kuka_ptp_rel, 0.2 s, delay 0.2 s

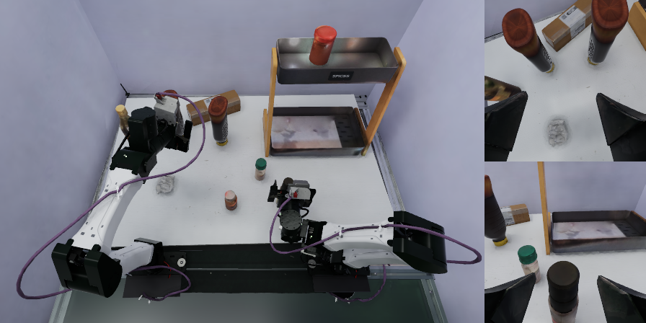R joints 72 66 16 40 77 9, 226 -136 157, 100 -8 -1, -8 -100 0, 81. L joints -12 66 62 -21 3 10, 363 234 264, 89 -21 -40, -29 -95 -13, 95. Camera -161 19 949, 51 0 -86, 0 -100 0

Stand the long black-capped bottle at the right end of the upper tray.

R: PTP_REL {A1 0.58, A2 4.22, A3 -2.08, A4 5.35, A5 0.46, A6 0.33}
R: GRIP(80.7)
